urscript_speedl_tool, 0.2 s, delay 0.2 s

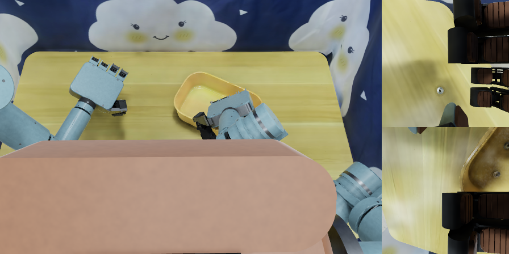R 116 779 356, 31 76 -57, -47 -40 -79, 145, tips -78 -43 124, -126 -204 91, -100 -217 86, -14 -81 61, 5 -92 53. L -212 768 487, -31 94 16, 2 -16 99, 20, tips -72 82 101, -70 109 105, -48 122 106, -12 82 61, 8 92 53. Camera 846, 1 90 44, 100 -1 0

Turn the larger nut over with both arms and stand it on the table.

speedl(in_tool([0.006, -0.008, -0.001, 0.00, 0.00, 0.00]), a=5) # right
rq_move(1) # right
set_thumb([0.000, 0.000, 0.000]) # right
set_index([0.000, 0.000, 0.000]) # right
set_middle([0.000, 0.000, 0.000]) # right
set_ring([0.000, 0.000, 0.000]) # right
set_little([0.000, 0.000, 0.000]) # right
speedl(in_tool([0.000, 0.000, 0.000, 0.00, 0.00, 0.00]), a=5) # left
rq_move(217) # left
set_thumb([0.000, 0.000, 0.000]) # left
set_index([0.000, 0.000, 0.000]) # left
set_middle([0.000, 0.000, 0.000]) # left
set_ring([0.000, 0.000, 0.000]) # left
set_little([0.000, 0.000, 0.000]) # left
